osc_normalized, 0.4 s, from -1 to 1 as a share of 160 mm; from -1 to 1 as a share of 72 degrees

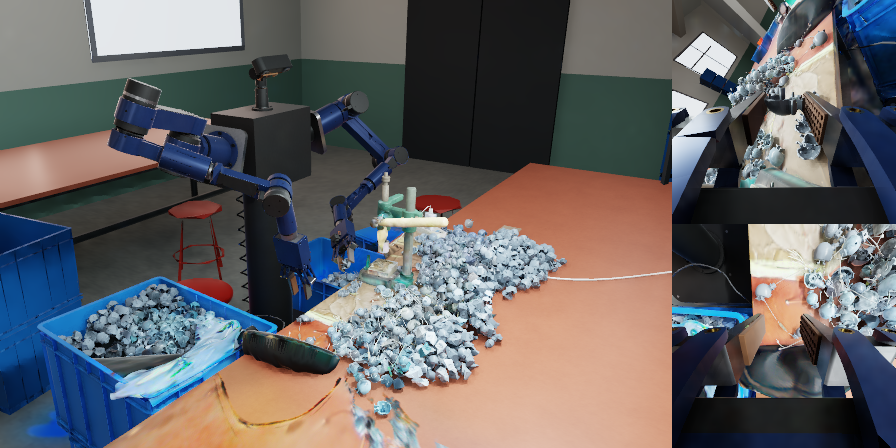R 355 -339 140, -1 25 -97, 100 1 0, 37. L 291 -17 89, 59 -74 -32, -64 -19 -74, 37. Camera 1238 -1480 860, -53 78 -34, 83 56 0

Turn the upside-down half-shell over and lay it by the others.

[0.000, 0.000, 0.000, 0.000, 0.000, 0.000, -0.01, 0.107, -0.576, -0.094, -0.334, 0.297, 0.163, 1.00]
